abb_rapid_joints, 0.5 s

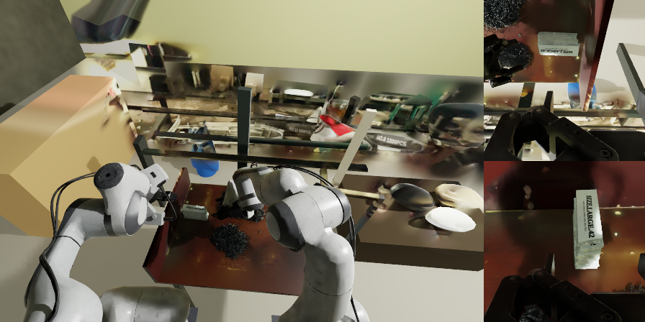R joints 17 23 11 -124 89 137 41, 490 148 109, 3 82 -57, 100 -4 0, 88. L joints 3 -62 7 -161 3 125 6, 343 308 375, 44 1 -90, -1 100 1, 88. Camera -126 -27 1081, 70 4 -71, 8 -100 2
T_ROB_R: MoveAbsJ [17.0,23.4,10.9,-124.5,89.2,137.4,40.6], vmax, fine, tool0;
T_ROB_R: g_MoveTo 87.6;
T_ROB_L: MoveAbsJ [3.3,-62.4,7.1,-161.3,2.9,125.4,5.7], vmax, fine, tool0;
T_ROB_L: g_MoveTo 87.6;

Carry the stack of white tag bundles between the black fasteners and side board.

Stop;
